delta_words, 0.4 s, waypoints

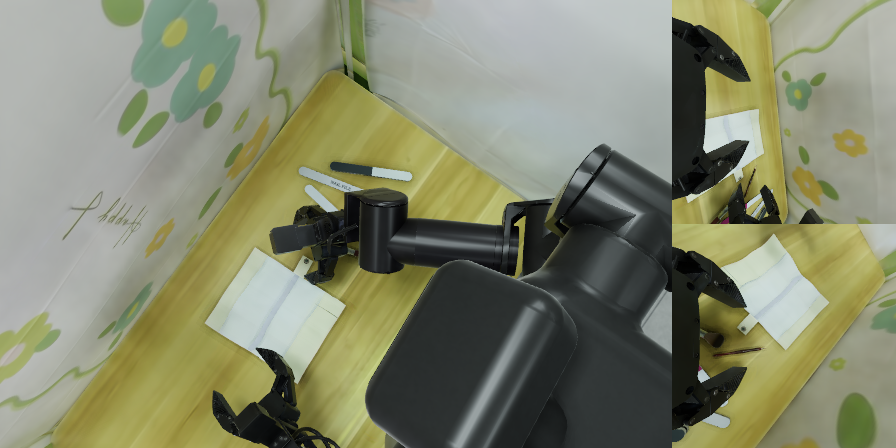R -61 1276 63, -39 91 -14, -21 6 98, 103. L -178 1154 -157, -57 60 56, 71 1 71, 103. Camera 1316, 1 100 9, 100 -1 0

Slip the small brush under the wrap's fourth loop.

R left 34 up 14 away 19 tipaway 6 ccw 7 tipright 7
